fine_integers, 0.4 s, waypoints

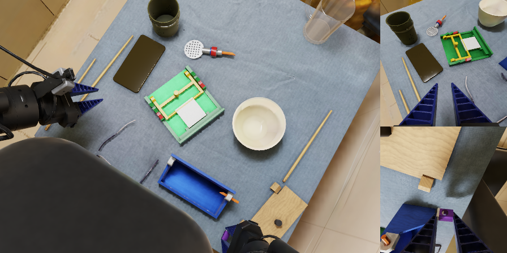R 107 -198 46, 6 24 -97, -98 -17 -10, 27. L 229 241 128, 65 -43 -62, -55 -83 0, 26. Camera 167 -56 904, 14 9 -99, 52 -85 0
10684,-19801,4589,-22353,18649,1665,2746,22941,24099,12797,25134,-7544,12134,2567

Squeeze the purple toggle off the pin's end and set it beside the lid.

9573,-19611,1806,-22648,18579,1632,0,22286,18809,12793,23638,-10386,11068,2505
